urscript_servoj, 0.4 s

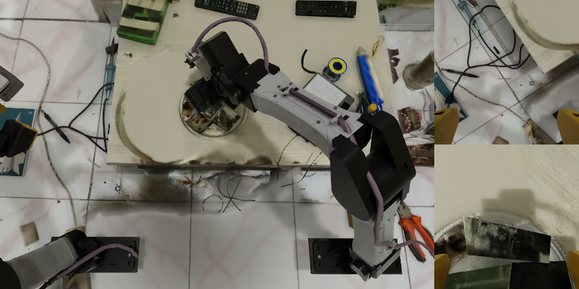R joints 39 125 96 -27 -2 -4, 417 41 58, 39 37 -84, 69 -72 0, 92. L joints 30 82 86 -84 21 63, 258 393 228, 32 -22 -92, -56 -83 0, 77. Camera 83 16 743, 25 0 -97, 1 -100 0
servoj([0.6858, 2.1903, 1.6669, -0.4796, -0.0263, -0.0663]) # right
rq_move(6) # right
servoj([0.5226, 1.4343, 1.4994, -1.4669, 0.3638, 1.0971]) # left
rq_move(47) # left

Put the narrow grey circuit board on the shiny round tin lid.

servoj([0.6967, 1.9426, 1.5628, -0.5206, -0.0238, -0.0542]) # right
rq_move(4) # right
